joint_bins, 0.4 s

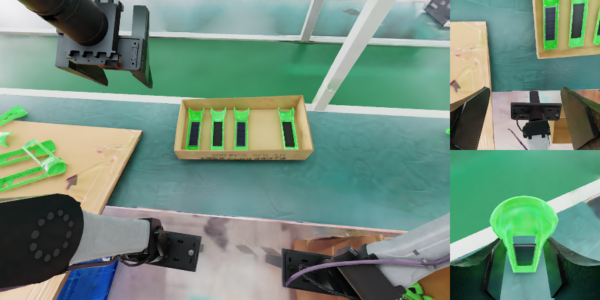R joints -51 139 112 7 -28 -8, 477 -680 132, 88 -35 -31, -38 -92 -3, 43. L joints 12 86 110 -87 5 9, 277 258 312, 44 1 -90, 3 -100 0, 87. Camera 23 28 549, 46 8 -88, 13 -99 -2

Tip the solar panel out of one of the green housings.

128 129 129 129 128 128 0 128 128 128 128 128 128 255
